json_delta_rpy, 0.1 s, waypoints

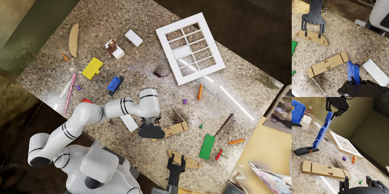R 207 -291 116, 93 24 -29, 37 -74 57, 48. L 294 -87 192, -17 -15 -97, -41 91 -7, 12. Camera 292 -54 1163, 10 5 -99, 48 -88 1

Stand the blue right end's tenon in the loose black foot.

{"right": {"position": {"x": 1.8, "y": 1.0, "z": 0.0}, "rotation": {"roll": 0.2, "pitch": 0.3, "yaw": 0.0}, "grip": 0.78}, "left": {"position": {"x": 3.0, "y": 15.3, "z": -4.0}, "rotation": {"roll": 5.0, "pitch": -6.7, "yaw": -16.2}, "grip": 0.00}}
